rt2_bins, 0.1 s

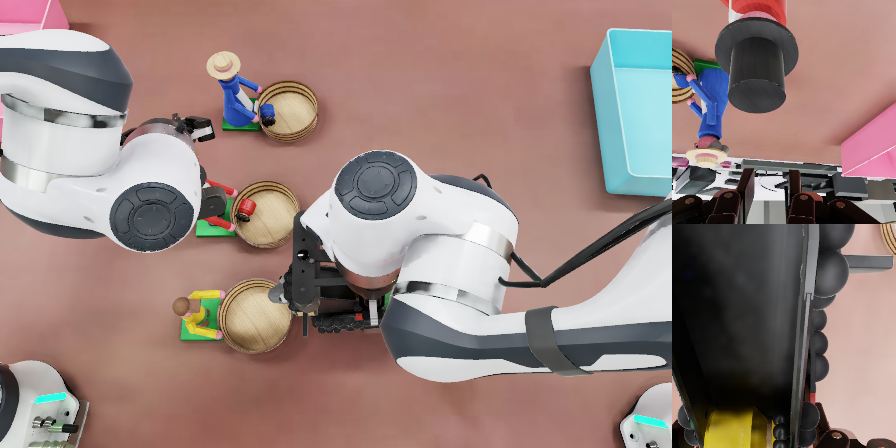R 175 -30 158, -2 -3 -100, 100 7 -2, 73. L 399 281 251, 69 30 -66, -33 94 8, 25. Camera -4 -1 896, 36 3 -93, 3 -100 -2

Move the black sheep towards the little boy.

0 128 128 125 129 128 128 161 128 128 128 128 128 128 186
